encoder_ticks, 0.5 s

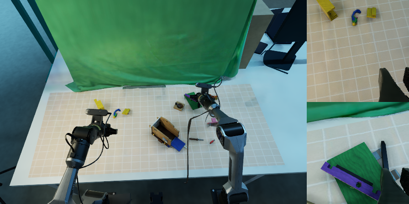R joints 8 127 -92 -30 21 44, 571 -257 58, 66 -9 -75, -18 -98 -4, 18. L joints -12 61 -62 0 60 0, 276 257 252, 54 -7 -84, -14 -99 0, 23. Camera -112 33 1027, 56 0 -83, -2 -100 -2
2142,3499,1006,1707,2284,2544,18,1911,2743,1346,2052,2733,2042,23

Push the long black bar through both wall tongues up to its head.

2132,3566,956,1692,2254,2566,21,1911,2743,1346,2052,2733,2042,24
